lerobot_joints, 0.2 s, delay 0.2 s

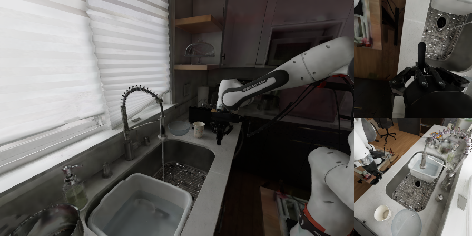R joints 12 -13 -43 -132 -8 124 55, 423 -260 126, 3 2 -100, 99 15 3, 21. Camera 328 534 548, 40 -84 -36, -90 -43 0
{"j1.pos": 12.1, "j2.pos": -13.1, "j3.pos": -42.9, "j4.pos": -131.5, "j5.pos": -8.2, "j6.pos": 124.4, "j7.pos": 55.0, "grip.pos": 25}

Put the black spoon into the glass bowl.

{"j1.pos": 11.9, "j2.pos": -12.5, "j3.pos": -42.2, "j4.pos": -130.0, "j5.pos": -9.4, "j6.pos": 122.1, "j7.pos": 57.0, "grip.pos": 0}
